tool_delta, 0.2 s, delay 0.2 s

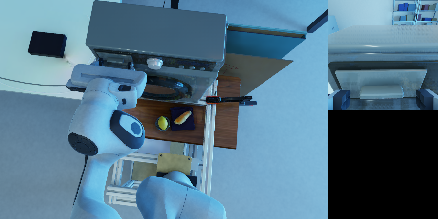R -146 646 260, 11 49 86, 99 1 -13, 76. Camera 1081, 0 98 19, 100 0 0

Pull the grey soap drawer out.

R501498501501500498499
